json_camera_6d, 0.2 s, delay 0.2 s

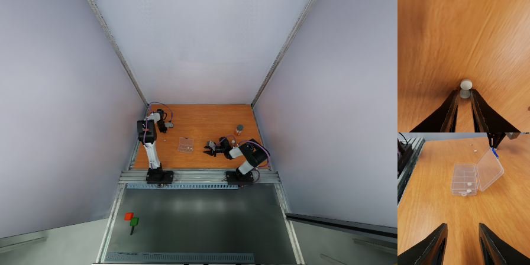R 53 143 967, -90 8 44, 17 -84 51, 36. L -325 -11 1111, 0 51 86, 41 79 -46, 15. Camera 967, 0 -50 -86
{"right": {"position": [0.053, 0.143, 0.967], "rotation": [-0.409, -0.536, -0.738, 0.174, -0.840, 0.514], "gripper": 0.036}, "left": {"position": [-0.325, -0.011, 1.111], "rotation": [0.913, -0.349, 0.211, 0.408, 0.786, -0.465], "gripper": 0.015}}

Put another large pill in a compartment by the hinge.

{"right": {"position": [0.053, 0.143, 0.967], "rotation": [-0.410, -0.537, -0.738, 0.175, -0.840, 0.514], "gripper": 0.036}, "left": {"position": [-0.325, -0.011, 1.111], "rotation": [0.913, -0.349, 0.211, 0.408, 0.786, -0.464], "gripper": 0.002}}
